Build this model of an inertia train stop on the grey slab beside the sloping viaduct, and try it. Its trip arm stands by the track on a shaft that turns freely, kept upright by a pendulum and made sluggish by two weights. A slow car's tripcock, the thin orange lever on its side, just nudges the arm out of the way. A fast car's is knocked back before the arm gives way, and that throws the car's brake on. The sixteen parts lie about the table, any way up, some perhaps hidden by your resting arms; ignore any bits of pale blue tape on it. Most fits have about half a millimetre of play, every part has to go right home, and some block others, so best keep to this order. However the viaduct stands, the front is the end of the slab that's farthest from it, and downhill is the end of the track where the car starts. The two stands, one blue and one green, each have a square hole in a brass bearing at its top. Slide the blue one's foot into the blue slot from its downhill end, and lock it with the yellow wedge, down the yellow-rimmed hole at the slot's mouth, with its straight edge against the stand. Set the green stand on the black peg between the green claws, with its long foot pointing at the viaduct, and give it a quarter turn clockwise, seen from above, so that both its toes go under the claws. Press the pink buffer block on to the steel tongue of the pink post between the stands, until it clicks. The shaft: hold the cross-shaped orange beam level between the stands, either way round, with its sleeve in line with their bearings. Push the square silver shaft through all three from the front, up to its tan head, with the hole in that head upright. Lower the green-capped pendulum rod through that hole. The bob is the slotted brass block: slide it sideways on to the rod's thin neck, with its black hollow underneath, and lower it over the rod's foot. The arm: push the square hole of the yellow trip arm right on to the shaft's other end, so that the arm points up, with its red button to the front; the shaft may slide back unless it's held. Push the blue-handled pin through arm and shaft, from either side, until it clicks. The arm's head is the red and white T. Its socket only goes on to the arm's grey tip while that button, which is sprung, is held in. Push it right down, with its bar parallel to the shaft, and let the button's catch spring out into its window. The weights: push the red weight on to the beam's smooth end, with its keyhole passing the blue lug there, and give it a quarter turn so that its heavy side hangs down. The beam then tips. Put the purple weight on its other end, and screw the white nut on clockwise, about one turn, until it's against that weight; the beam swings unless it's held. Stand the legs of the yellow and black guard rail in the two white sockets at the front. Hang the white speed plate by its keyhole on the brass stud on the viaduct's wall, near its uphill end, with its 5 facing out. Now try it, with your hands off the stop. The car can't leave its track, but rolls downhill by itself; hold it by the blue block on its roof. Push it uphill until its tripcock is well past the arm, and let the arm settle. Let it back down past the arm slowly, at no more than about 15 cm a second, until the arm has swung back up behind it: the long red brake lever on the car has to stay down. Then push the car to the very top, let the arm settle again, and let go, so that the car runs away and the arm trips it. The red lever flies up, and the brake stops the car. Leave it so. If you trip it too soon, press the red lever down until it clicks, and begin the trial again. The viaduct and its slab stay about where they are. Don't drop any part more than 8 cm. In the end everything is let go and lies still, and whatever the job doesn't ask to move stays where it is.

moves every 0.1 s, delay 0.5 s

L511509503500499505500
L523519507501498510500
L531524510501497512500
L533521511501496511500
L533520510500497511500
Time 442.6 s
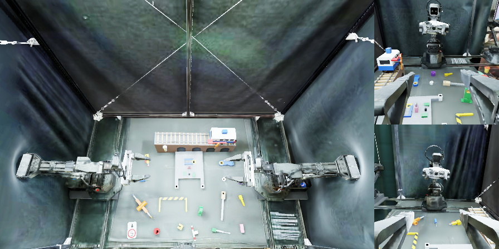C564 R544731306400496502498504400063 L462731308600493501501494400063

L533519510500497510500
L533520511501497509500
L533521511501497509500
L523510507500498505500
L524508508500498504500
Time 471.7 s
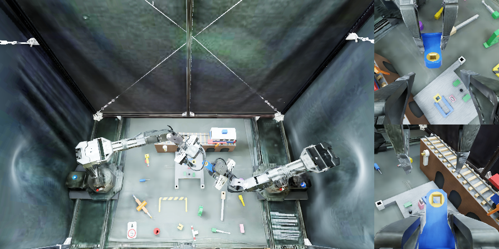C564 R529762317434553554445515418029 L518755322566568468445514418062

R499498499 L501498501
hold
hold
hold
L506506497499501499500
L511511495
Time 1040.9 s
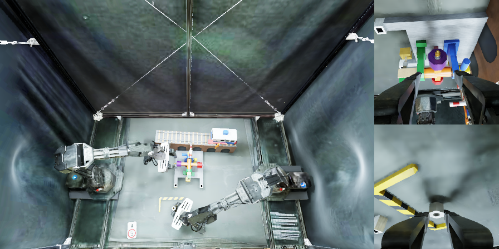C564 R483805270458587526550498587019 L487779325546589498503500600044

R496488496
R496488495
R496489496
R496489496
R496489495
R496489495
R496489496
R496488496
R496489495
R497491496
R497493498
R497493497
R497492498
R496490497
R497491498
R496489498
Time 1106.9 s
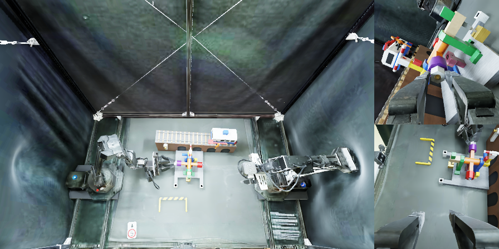C564 R561740298441580494512501401033 L485785326600501498498588453019

L502502501522500499490
L502501502521500499490
L502501501521501499490
L502501501513501499490
L502501502505500499490
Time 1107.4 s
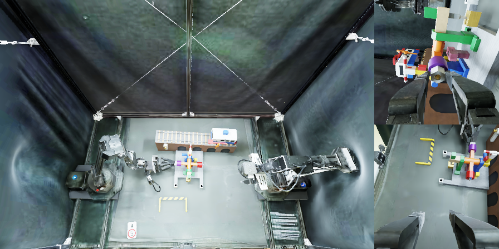C564 R561740298441580494512501401033 L485786326600502498498599487019

L502500502
L502501502
L502501502
L502501502
L502501502
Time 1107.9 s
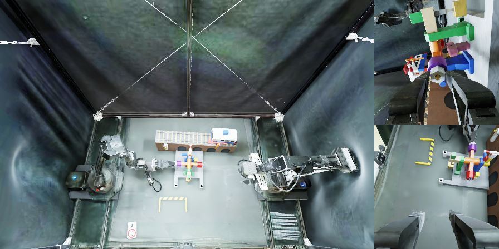C564 R561740298441580494512501401033 L485786326600502497499599516019

L502500502
L502500502
L502500502
L502500502
L502500502
L502500502
L502501502
L502500502505500499490
L502501502511500499490
L502501502514500499490
L502501502515500499490
L502501502509500500490
L502502503504500500490
L502501503
L502501503
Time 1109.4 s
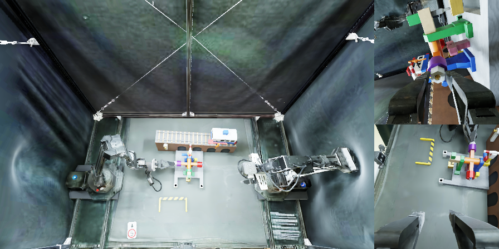C564 R561740298441580494512501401033 L485786325600502497499597525019

L502501504
L502501503
L502501503
L502501503
L502501503
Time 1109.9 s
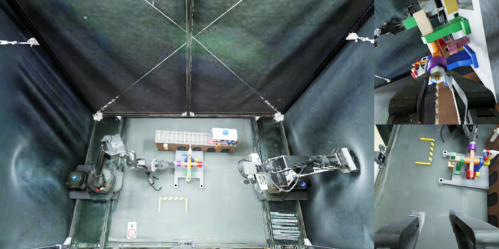C564 R561740298441580494512501401033 L485786325600502497499594535019

L502501503
L502501503
L502501503
L502501503
L501500502500500500514
L500498500500500500505
L500498500500500499517
L500497500500500499512
L500498499500500499508
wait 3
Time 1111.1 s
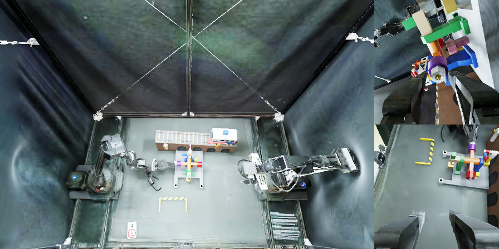C564 R561740298441580494512501401033 L485786325600502497499593536028

L500500499480500500500
L500500499460500501500
L500500498449500502500
L500500498447500502500
L500499498447500502500
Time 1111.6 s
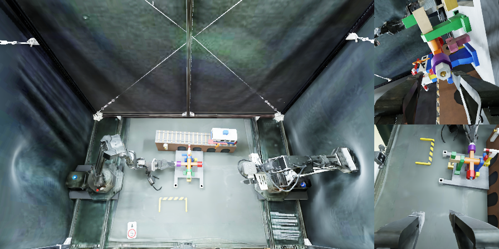C564 R561740298441580494512501401033 L485786326600502498499593536038

L499500498447500502500
L499500499447500502500
L500500499447500502500
L500500501447499502500
L499500502447498502500
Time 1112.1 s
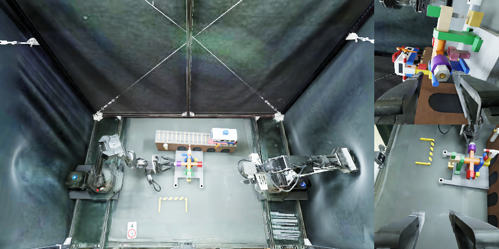C564 R561740298441580494512501401033 L485786327600501499499595470038

L499500503447498502500
L500499503448499502500
L499500503468499501500
L500499504488499500500
L501499502
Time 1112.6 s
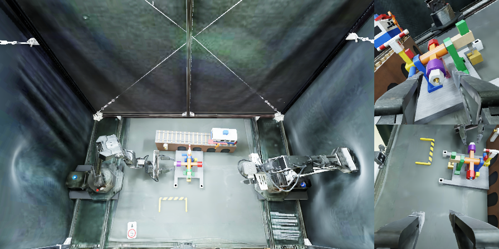C564 R561740298441580494512501401033 L485786326600501498497538407038

L501499503
L501499503
L501500502
L501500503
L501499503
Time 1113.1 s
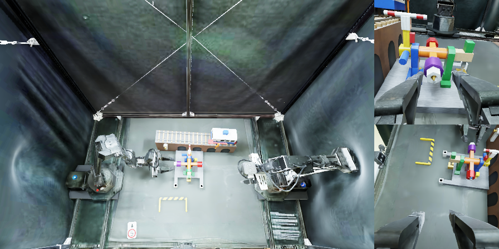C564 R561740298441580494512501401033 L485786326600502498499484401038

L501499503
L501499503
L501499503
L501499503
L501499503
L501501504498500498500
L502503504496501496500
L502504503497501497500
L501503502
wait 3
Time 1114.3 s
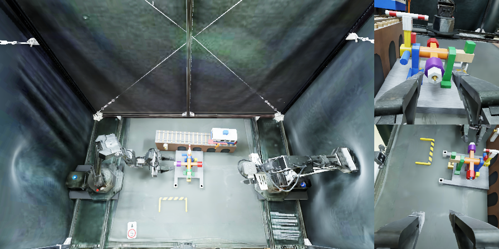C564 R561740298441580494512501401033 L485786327600501498498482402038

hold
hold
hold
hold
L500500500500500500470
L500499500500500500470
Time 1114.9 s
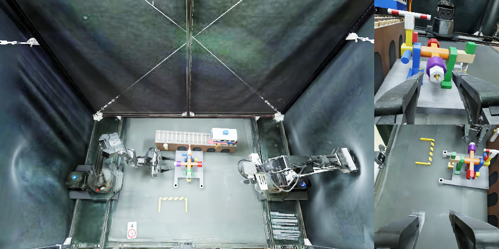C564 R561740298441580494512501401033 L485787327600499498497480402038

L501499500500500500483
L500500499500500500490
L500500499500500500490
L500499500500500500490
hold
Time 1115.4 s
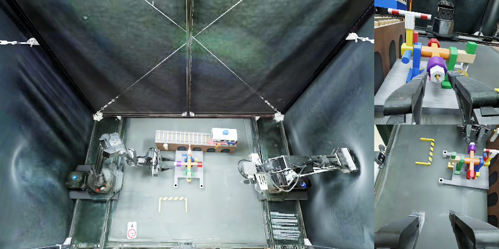C564 R561740298441580494512501401033 L485787327600498498497480402022

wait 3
L500500500507500500490
L501499500514500499490
L501499500519500499490
L501499500520499499490
L501498500521499499490
L501498499521500499490
L500498498521500499490
L501497498521500498490
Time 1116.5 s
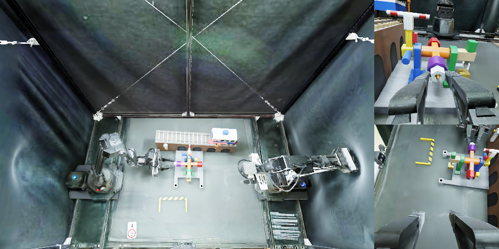C564 R561740298441580494512501401033 L485787327600499498497489401019

L500498498520500498490
L501498498520499498490
L501498499513499499490
L501499500506499499490
hold
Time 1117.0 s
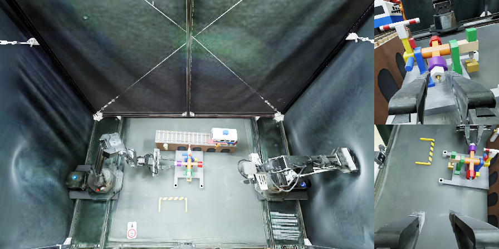C564 R561740298441580494512501401033 L485787328600499497498519402019

hold
hold
L500499499508500499490
L500500499514500500490
L500499499518500499490
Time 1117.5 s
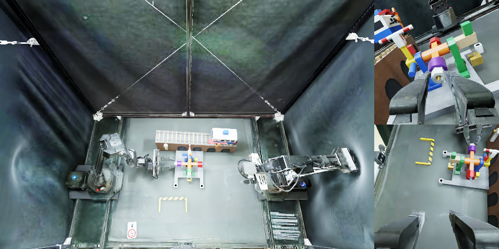C564 R561740298441580494512501401033 L486787327600498497498538407018

L500500499518499499490
L500500500518499499490
L500501500517499500490
L500500501517499500490
L500501502518499500504
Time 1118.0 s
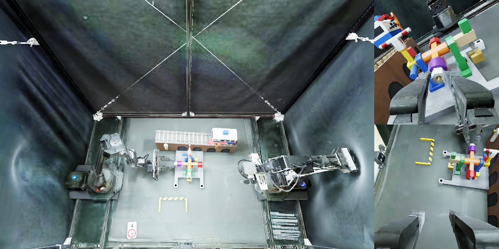C564 R561740298441580494512501401033 L486786327600498497498549413017

L500501501518499499500
L500500502518498499500
L500500502511498499500
L500500503504498500500
L499501503
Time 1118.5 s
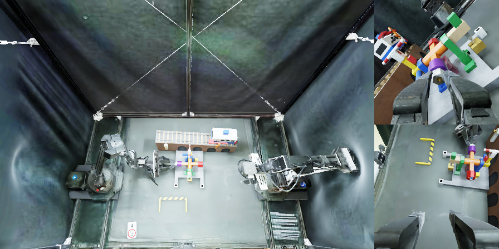C564 R561740298441580494512501401033 L486786326600498496498572430012

L499500503
L499501503
L499501503
L499501503
L499501503
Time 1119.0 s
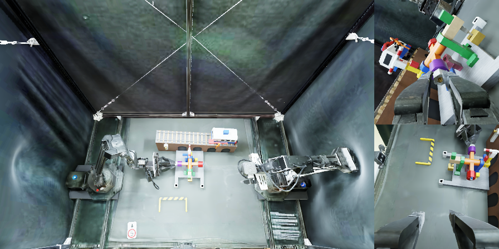C564 R561740298441580494512501401033 L486786325600498495499584445011

L499500503
L499501503
L499501503
L499500503
L499501503
L486501504
L473501504
L471490499498500503500
L476480490496502507514
L485477484495502512500
L500500500500500500495
L500500500500500500488
L499499500499500500494
L498497500
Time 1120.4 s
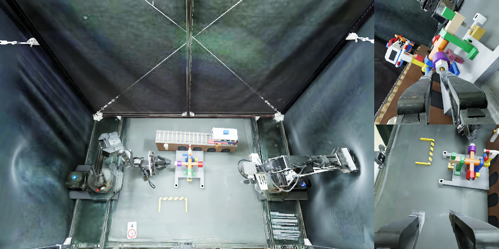C564 R561740298441580494512501401033 L480784326600499497499584446010

L497500499
L498501499
L499502500499500500500
L500502500
L499503500
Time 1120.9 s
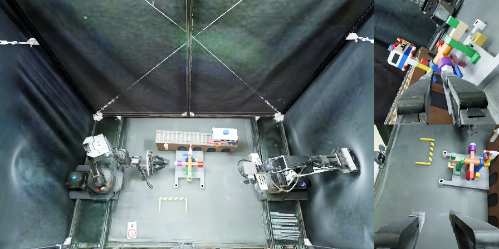C564 R561740298441580494512501401033 L478779325600502496496584446007

L499503500
L499502500
hold
L499502500
L499502500
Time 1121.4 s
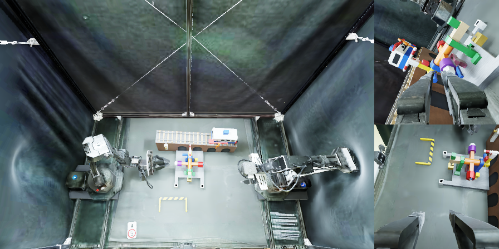C564 R561740298441580494512501401033 L479779325600502496496584446007

L499502500
L499502500
L499502500
hold
L499502499
L500502500
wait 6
L492502501500499506500
L484504503500499512500
L485505504500497516510
L489508503499496519510
L496508502498495520510
L500507500497494521506
L505503501497493519508
L507500502496492518505
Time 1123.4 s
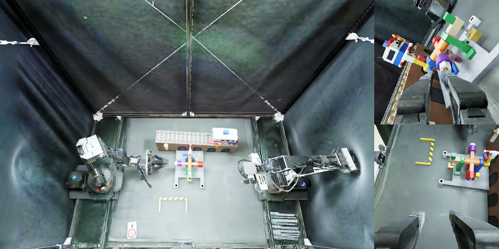C564 R561740298441580494512501401033 L476780326599511497489583445009

L508498502495490516506
L508497501495489516500
L508495499495489515506
L508494498494489515505
L508493497494488514500
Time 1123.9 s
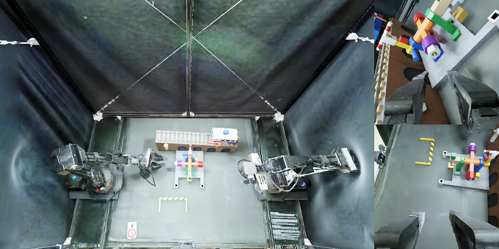C564 R561740298441580494512501401033 L474785328591542506471572437025

L508494497495488514500
L508494496495488514500
L508494495497489515500
L507494494496488515500
L506495493497488515500
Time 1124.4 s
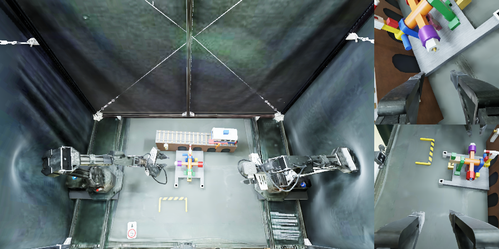C564 R561740298441580494512501401033 L476786330574565516467557425034

L506495494498487514500
L505496495498487514500
L505495496499493509500
L506494497500498503500
L506494496
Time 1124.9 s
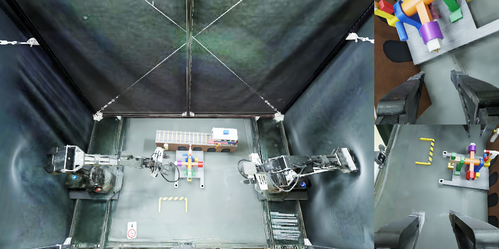C564 R561740298441580494512501401033 L477786330555580523472544415034

L506495496
L506494496
L506494497
L506494497
L506494497
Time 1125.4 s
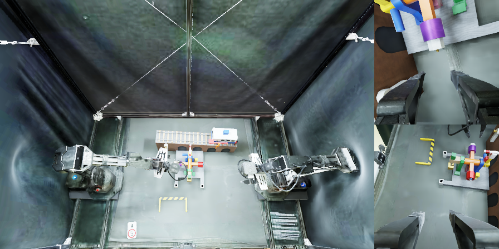C564 R561740298441580494512501401033 L476786329535589528480536409034

L506494497
L506494497
L505495497
L503496498
L501498500
L501498500
L501498500
L501498500
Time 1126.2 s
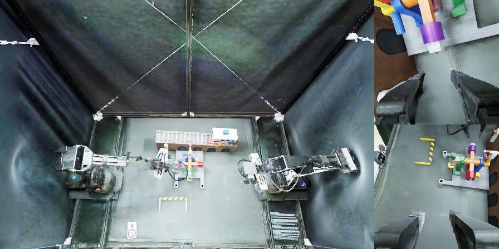C564 R561740298441580494512501401033 L477786329536589528480536409034

hold
L501498500
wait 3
L501504487495501497500
L502508474490502493500
L500512463486502490500
L497514458484502490500
L496512468488502493500
L495510469488501492500
L492511465486500491500
L493508470489500493500
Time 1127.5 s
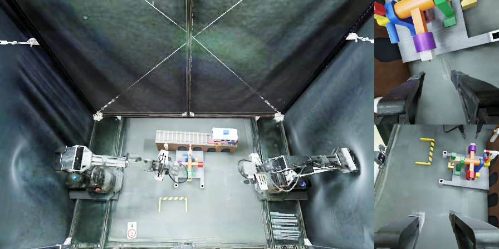C564 R561740298441580494512501401033 L480786323542588521480532407034

L492508469488499493500
L490508465486498491500
L490508472489498493500
L488508472489497492500
L485508468487496490500
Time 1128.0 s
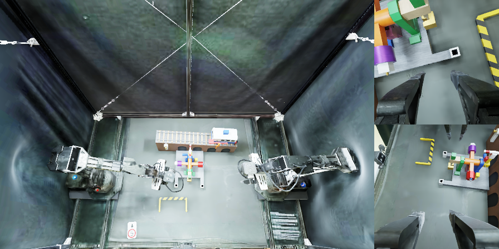C564 R561740298441580494512501401033 L480789308555583503481516403034

L486508475490497493500
L482509478491495492500
L479510481491492491500
L480510483492492492500
L480512491496492494500
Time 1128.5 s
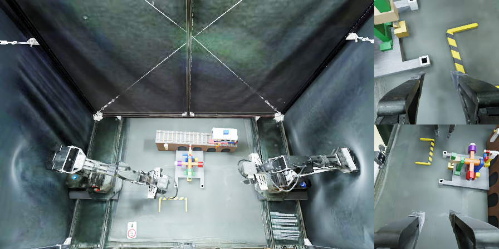C564 R561740298441580494512501401033 L478791294567574490484502401034

L480514499500492495500
L479515501502492495500
L482514503502494496500
L487515507504495497500
L491516510505495498500
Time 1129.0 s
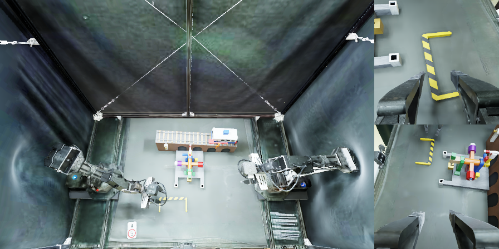C564 R561740298441580494512501401033 L473792283577562485488490401034

L493516510505495498500
L493515510505496499500
L493515511506496499500
L492514511505496499500
L492511509504498500500
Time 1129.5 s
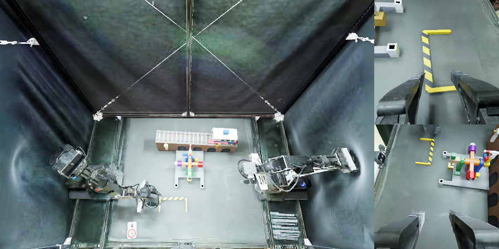C564 R561740298441580494512501401033 L468794281585553493497491400034

L493508508503499501500
L493507508
L493507508
L493507508502499502500
L493508507502499502500
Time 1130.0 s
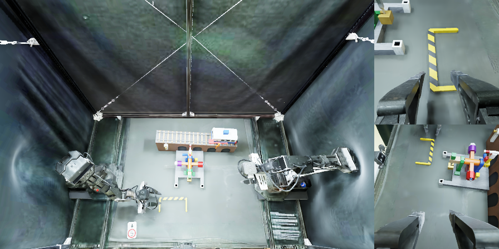C564 R561740298441580494512501401033 L468798282587549499501496400034

L493508507502499502500
L495505505
L495504504
L495504505
L495504505
L496504504
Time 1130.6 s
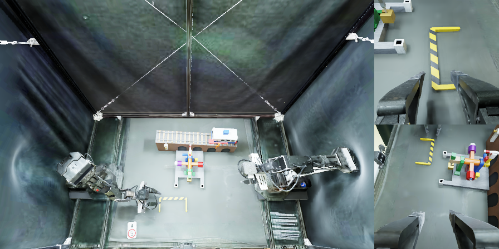C564 R561740298441580494512501401033 L467798283588548500502498400034

L496504504
L496504504
L496503504
L496504504
L496503504
L496504504
L502512504
L508519503
L510518503
L512513503
L513509503
L512508504
L510506505
L508505505
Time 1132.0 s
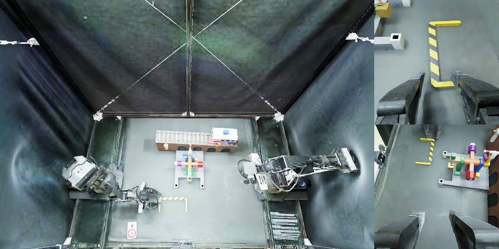C564 R561740298441580494512501401033 L468803282587550500501498400034

L507505505
L508504504
L508505505
L507504505
L504502505
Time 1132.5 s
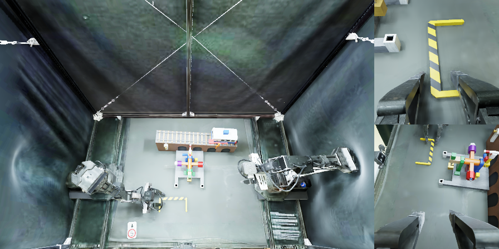C564 R561740298441580494512501401033 L472806282587550500501499400034

L501502505
L500502505
L500502505
L500502505
L499503506
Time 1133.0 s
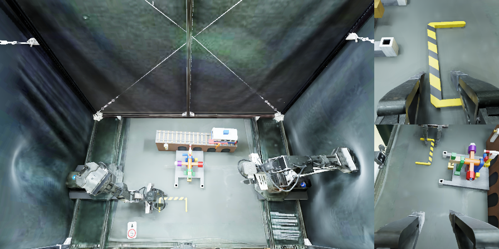C564 R561740298441580494512501401033 L475808282587549500501499400034

L500502505
L500502505
L500502505
L500502505
L500502505
L500502505
L500502504
L499502503
L499502503
L499502503
L499502503
L499502503
L499502503
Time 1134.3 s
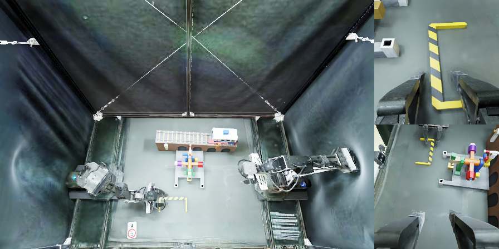C564 R561740298441580494512501401033 L476808283587549500501499400034

L499502503
L499502503
L499502503
L499502503
L499501502
L499501502
L499501502
L499501502500500501466
L499501502500500501466
L498501498500501501480
L497501496500502500488
L497501496500502500488
L497502496500502501488
L497502496
L497501496
L497501496
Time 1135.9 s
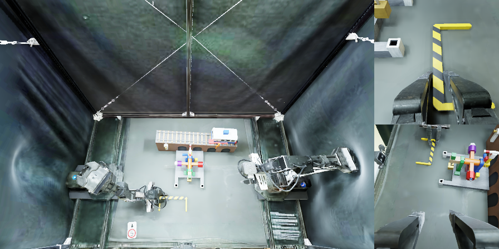C564 R561740298441580494512501401033 L476808285587549502503498400013

L497501496
L497501496
L497502496
L497501496
L497501496
L497501496
L497501496
L497501496
L497501496
L497501496
R487507497496503503500 L500486496502502500490
R473513494493506506500 L502472497504502498490
R466520492490509507500 L508468496508502495490
R464522491489509507500 L513470495511503492490
R469521491490507506500 L514476492511503491490
R470522490489507507500 L515477492513503491490
R469524489488508507500 L515479493514502490490
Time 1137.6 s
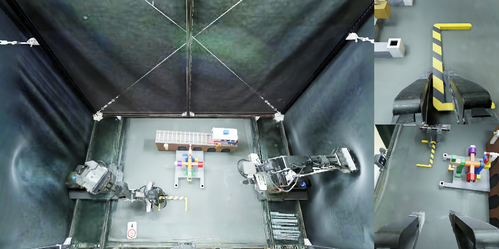C564 R560740298439579493511500401033 L476807285587550502503499400013

R473521490489507506500 L512484493513502492490
R474522490489507506505 L512484493514502492490
R473525489488508506505 L512483493515501492490
R478522490489506505500 L510485492513501493490
R478522490489506506500 L509485492514501493490
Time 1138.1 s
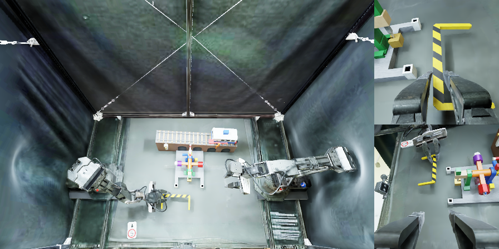C564 R543749294430570490497483402033 L481797286590542510503518402013

R475525491487508507500 L508484493516500493490
R480520492490506506500 L507486493512500494490
R480521491489507506500 L506484492514500495490
R477524491486508507500 L506482494517499495490
R484518492490506505500 L504484492512499495490
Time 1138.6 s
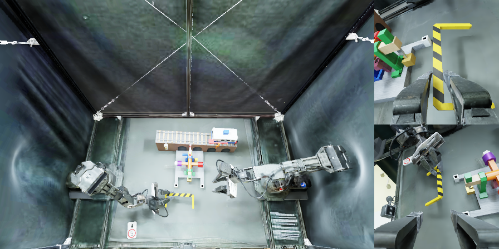C564 R531758291422562487487465407038 L485792287593531519506540408013

R484519493491505506506 L502489492505500496490
R482521493489506507506 L501493492501502498490
R485518494490505506500 L501494492
R487514494494503505500 L501494492
R488511494495502504500 L501493492
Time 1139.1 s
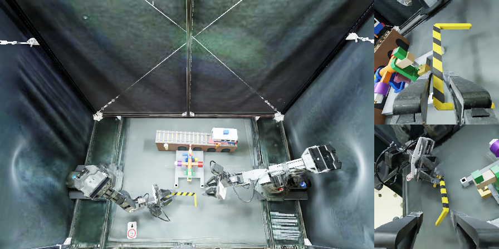C564 R520768288415552487479445419038 L488788287594520528510560421013

R488508494496501504500 L501493491500502498490
R489504494496501504500 L501493491500502497490
R490501494497500504500 L501494493
R492500494498500504500 L500495494
R493499495498500503500 L500496494
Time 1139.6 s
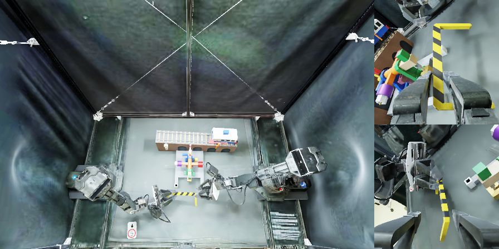C564 R513777287411544488476433429043 L488787287594519529511563423013

R493499494498500503500 L500496494
R493500494498500503500 L500497494
R494498494499499503500 L500497494
R497496495 L500497494
R499494495 L500497494
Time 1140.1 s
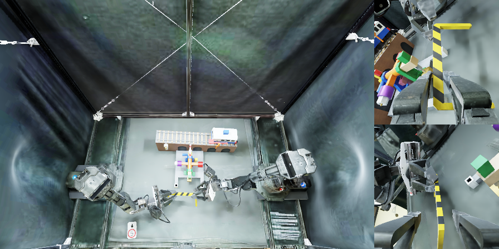C564 R508781286409541489476429434043 L488786287594518529512563423013

R499494496 L500497494
R500494496 L500497495
R500494496 L500498497
R500494496 L501498498
R500494496
